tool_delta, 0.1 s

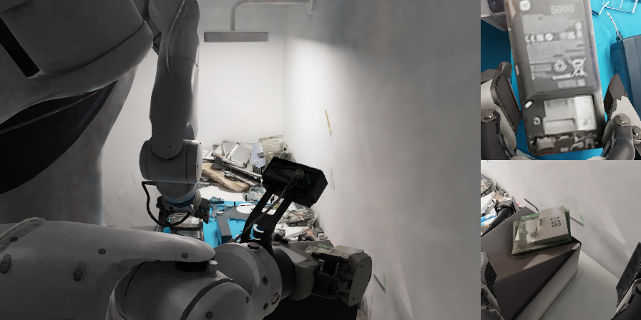R 111 290 457, 65 25 72, 74 1 -68, 121. L -120 426 823, -1 78 63, 100 3 -3, 80. Camera 483, 0 33 94, 100 0 0

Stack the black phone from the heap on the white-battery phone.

L482499502504499498483
